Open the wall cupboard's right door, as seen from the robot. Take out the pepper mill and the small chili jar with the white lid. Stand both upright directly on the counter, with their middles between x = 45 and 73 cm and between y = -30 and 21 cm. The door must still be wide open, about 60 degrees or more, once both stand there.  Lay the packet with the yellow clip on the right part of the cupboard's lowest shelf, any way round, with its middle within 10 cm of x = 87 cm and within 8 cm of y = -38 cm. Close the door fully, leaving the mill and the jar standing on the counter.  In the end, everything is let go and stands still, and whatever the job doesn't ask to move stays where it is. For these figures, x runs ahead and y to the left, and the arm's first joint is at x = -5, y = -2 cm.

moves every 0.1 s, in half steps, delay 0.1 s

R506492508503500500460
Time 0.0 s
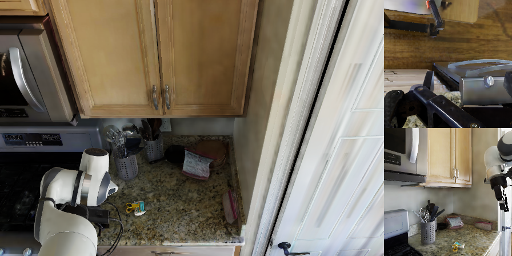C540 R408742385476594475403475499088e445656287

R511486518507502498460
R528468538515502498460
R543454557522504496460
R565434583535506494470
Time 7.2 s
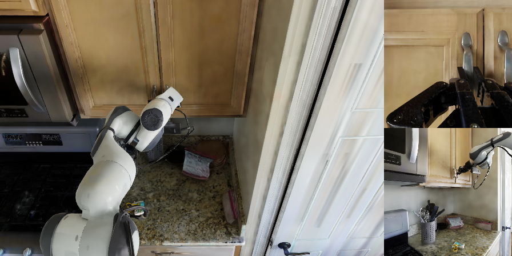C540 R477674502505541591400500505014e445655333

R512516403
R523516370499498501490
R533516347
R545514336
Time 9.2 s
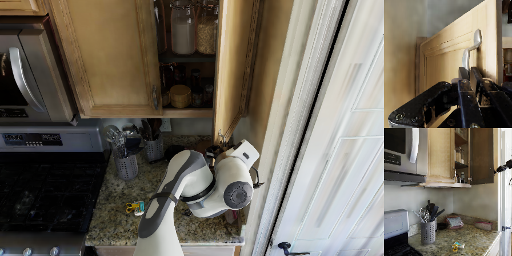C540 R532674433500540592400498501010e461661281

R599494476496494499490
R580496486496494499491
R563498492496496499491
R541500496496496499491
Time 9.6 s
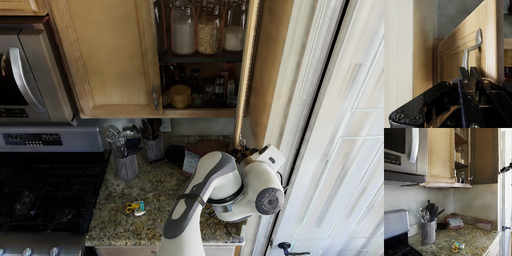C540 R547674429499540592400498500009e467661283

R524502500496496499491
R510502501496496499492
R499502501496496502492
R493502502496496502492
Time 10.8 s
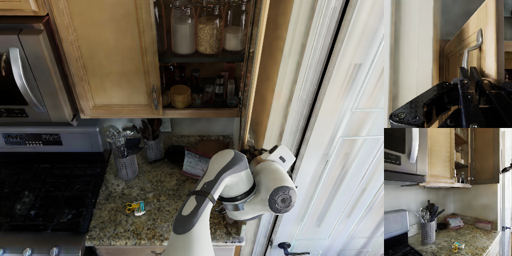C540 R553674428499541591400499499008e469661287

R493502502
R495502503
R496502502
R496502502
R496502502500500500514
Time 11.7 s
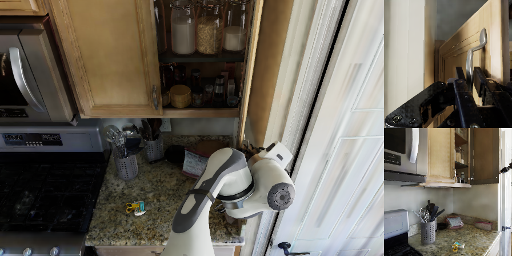C540 R551674430496542591400499497018e469661287

R515498486
R513498488
R512498489
R508500494
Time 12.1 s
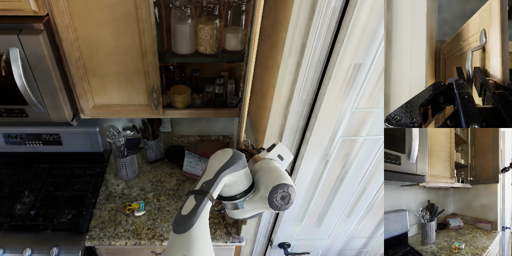C540 R551674429497542591400499497018e469661287

hold
hold
R500502494
R499500486
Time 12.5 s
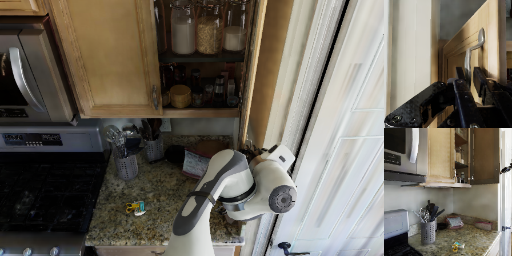C540 R553674428498542591400499499018e469661286

R500498476
R500496470
R498494463
R495494458
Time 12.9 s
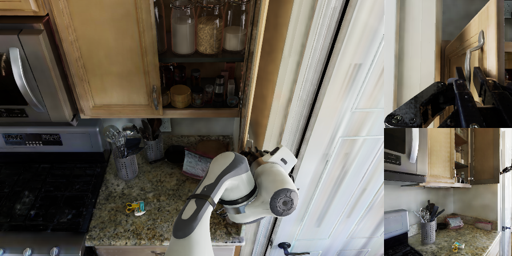C540 R554673426500542591400500500018e469662285

R481488432
R467482408499498504500
R423488433497504503500
R384498471497512503500
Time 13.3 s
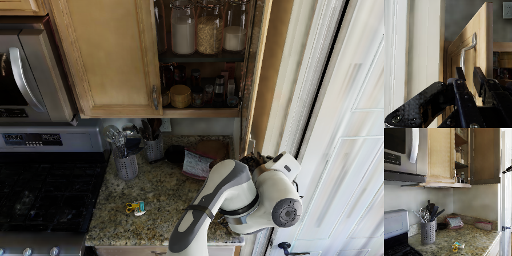C540 R554671417502542591400500502018e465663279

R353508500495516503500
R346514513495522503500
R349514504493526502500
R354512490496528502500
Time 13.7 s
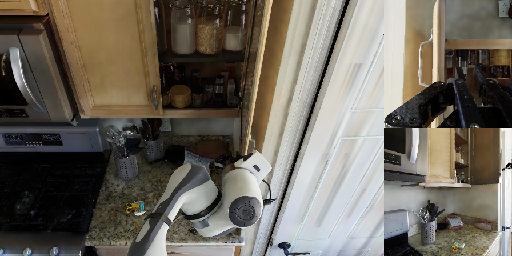C540 R534669416509543590400499510018e451664272

R357502509496530502500
R360496533496530502500
R411494590495528503500
R468496638495524503500
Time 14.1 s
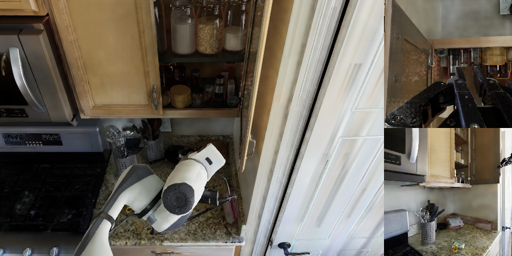C540 R513666419519544588402500522018e435665269

R529502671496520504500
R569502693495518506500
R582500705495516506500
R582496711496516504500
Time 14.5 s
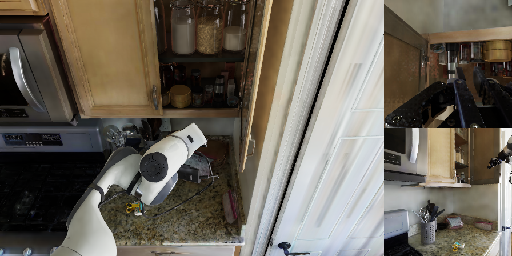C540 R507664440528544585405500531018e433658286

R577492711496516504500
R573490710499514504500
R569490702499514504500
R569492693500514506500
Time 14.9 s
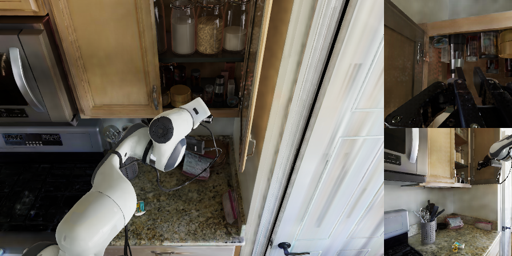C540 R513663468534545582407501537018e441652313

R565498671500512506500
R561504651499510507500
R555510622497510506500
R548514599496508507500
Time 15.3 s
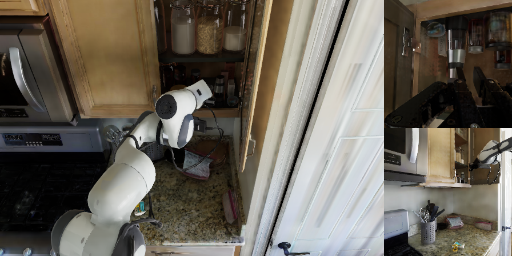C540 R518662491537544582409501541018e451655333

R538516572495506506500
R528520552495506506500
R522518533495504506500
R520518520495504506500
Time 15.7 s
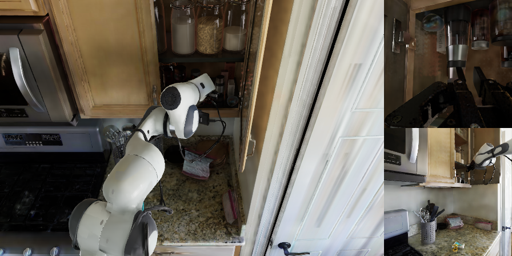C540 R522662501539543581410500543018e456659343

R518518510493504505500
R517520508493504505500
R516522506493504505500
R516524506492504506500
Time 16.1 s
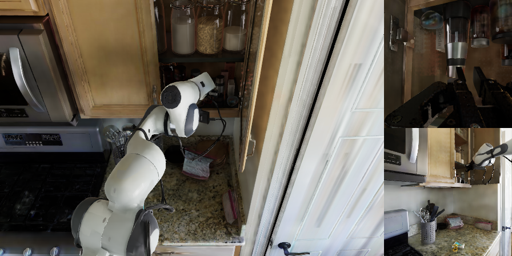C540 R522661502539543581410500543018e456659344

R516520506495504506500
R512512505
R507506504
hold
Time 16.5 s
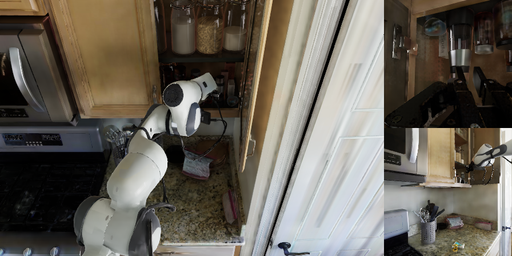C540 R524664503539546580411499545018e457660346

hold
R497498497
R497498497
R498500496
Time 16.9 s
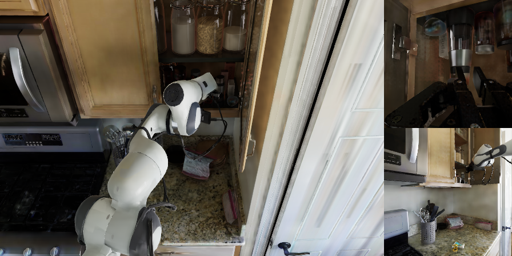C540 R524664503539546579411499545018e457661346

R498500496
R498500496
R505502510501498499540
R510502522503498497540
R519506541505498497540
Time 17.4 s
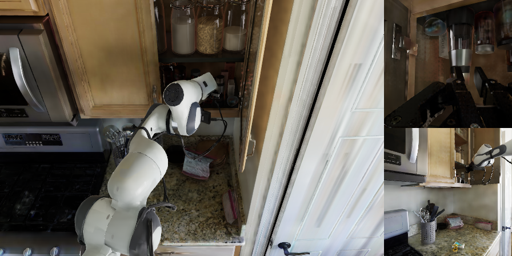C540 R524664503539546579411499545021e457661346

R529508558510498495536
R535510572511498494527
R538510580512498492518
R540508584514498491509
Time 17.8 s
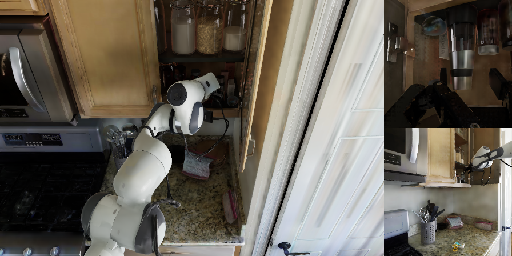C540 R527666508539545580411498545061e460664352

R540506584514498491500
R537506579514498491500
R535506572512500492500
R529504558511500491500
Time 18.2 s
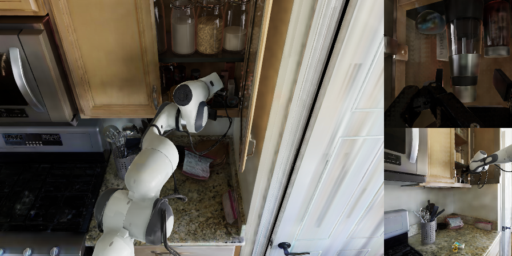C540 R531669517540542581411498545066e464670360

R522502544509500492500
R517496529509500492500
R514492518508500494500
R512490511505500494500
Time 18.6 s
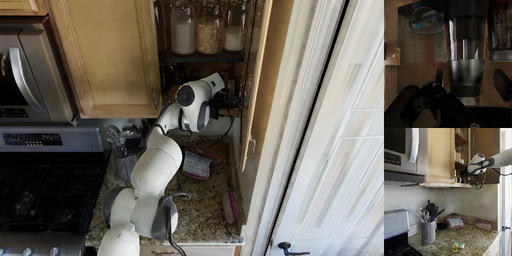C540 R533672524540540582411498545066e466676367

R510490507505500494500
R509492505505500494500
R509494505504500496500
R509498505
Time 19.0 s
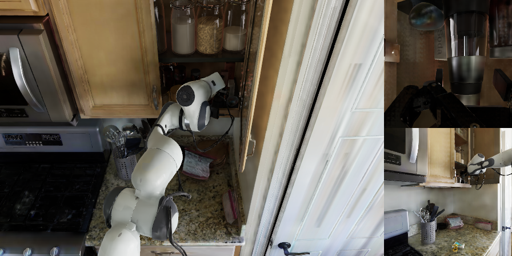C540 R534671524540539583411498545066e466677367

R507498504
R504498501
hold
hold
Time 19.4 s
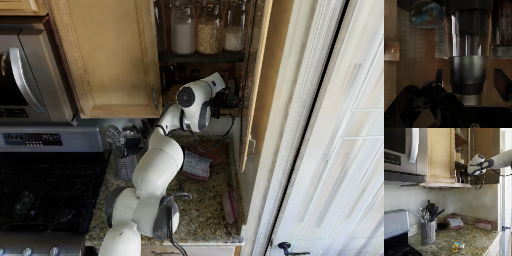C540 R534670525541537583410499544066e467678368

hold
hold
hold
hold
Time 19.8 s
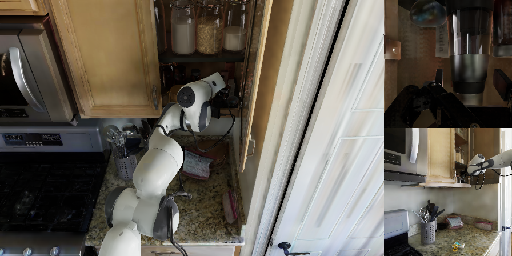C540 R535670525541537583411499545066e467678368

hold
hold
R497502500500500500460
R497502500500498500460
R497502500500498500460
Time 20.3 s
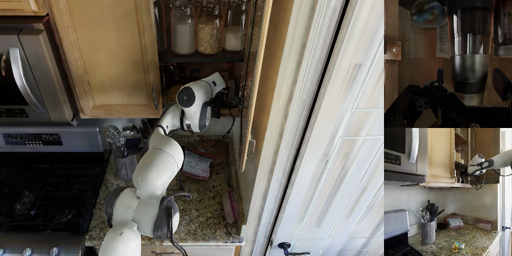C540 R535670525541537583411499545058e467678368

R497502500500498500460
R499502499500500500460
R499502499500500500460
R499502499500500500460
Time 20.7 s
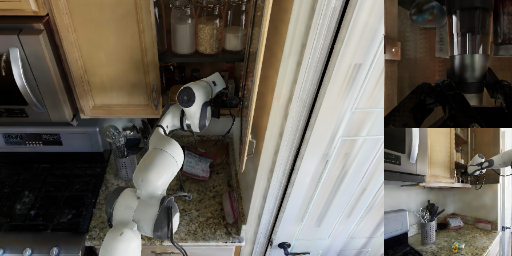C540 R535670525541537583411499545043e467678368

R499502499500500500460
hold
hold
hold
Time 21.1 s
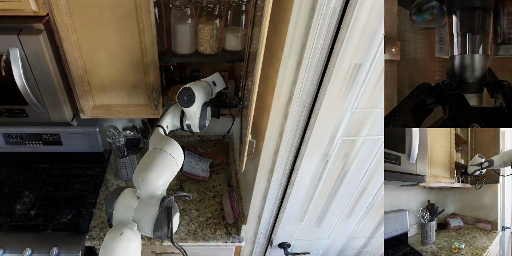C540 R535670525541536584410499545043e467678368

hold
R501488501
R503474505
R498466485496502502490
R494460465495504503490
R481472432490510505490
R470490401486516506490
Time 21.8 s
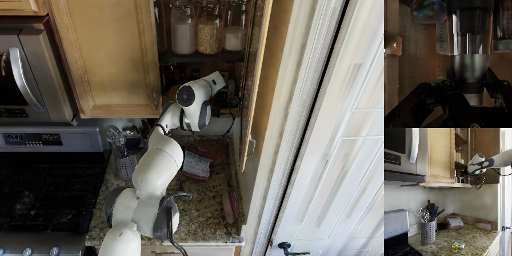C540 R534668523541537583411499545043e466676366

R457492362481522510490
R448488333477526514490
R435514327480526514490
R427546330484528512490
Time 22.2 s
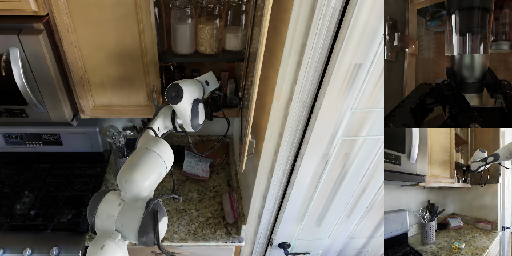C540 R529666510548543577415500553043e459666355

R428596371492524509490
R434634414497520506490
R445644445500514503490
R454636464506512500490
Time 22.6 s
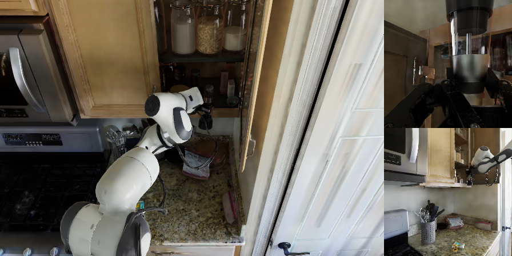C540 R520676494555548569422501562043e452657340

R459618471508512500490
R463602472510512498490
R462596474511512497490
R462594477511512497490
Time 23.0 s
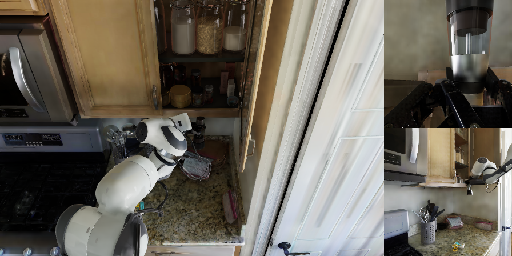C540 R512704490559547566425502566043e450656338

R462604477512514495490
R463612478511518494490
R468622485512520492490
R471630493512518492490
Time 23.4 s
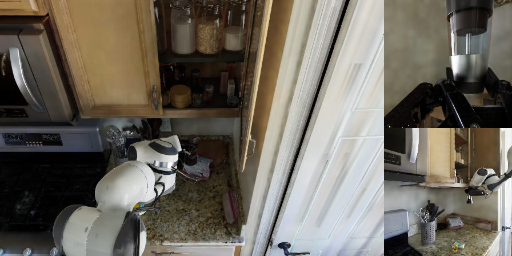C540 R503726485562545564428500569043e449657339

R478634504512516492490
R485636511511514491490
R495636520511512491490
R500638527511510491490
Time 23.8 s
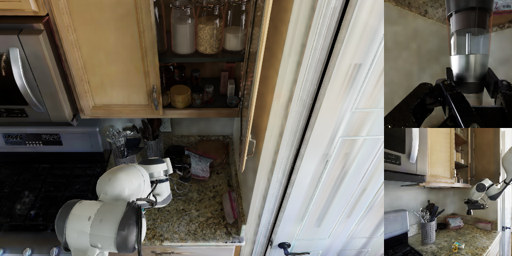C540 R498750481565544562431500573043e448659346

R506636535511508491490
R511634539511506491490
R511616545511504491490
R510600552512504492490
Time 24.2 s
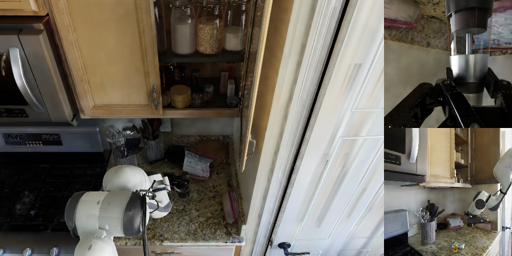C540 R495780479567544559434501575043e447667360

R512574556512502492490
R512554556512502492490
R514530553512502492490
R514512550514502491490
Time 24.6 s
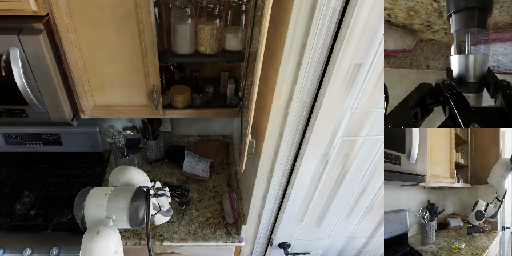C540 R495796479568544559434501575043e447675370

R514498547512502492490e514528526
R511502539509502492490e518526522
R512502535508502494490
R515502532507502495490
